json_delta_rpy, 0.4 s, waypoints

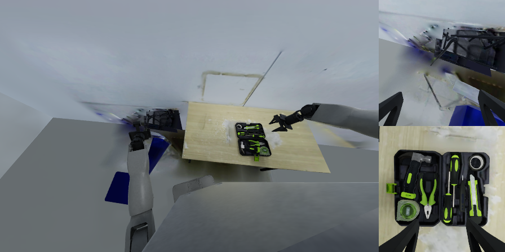R 352 -623 239, 11 36 -93, 96 -28 0, 57. L 592 301 187, 77 11 -63, 1 -99 -16, 89. Base. Head -15 62. Camera 172 41 911, 45 -12 -88, -26 -97 0

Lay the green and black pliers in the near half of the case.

{"right": {"position": {"x": -0.7, "y": 1.9, "z": 0.0}, "rotation": {"roll": 0.0, "pitch": 0.1, "yaw": 0.0}, "grip": 0.64}, "left": {"position": {"x": 0.0, "y": -0.2, "z": -0.3}, "rotation": {"roll": 0.0, "pitch": 0.1, "yaw": 0.0}}}
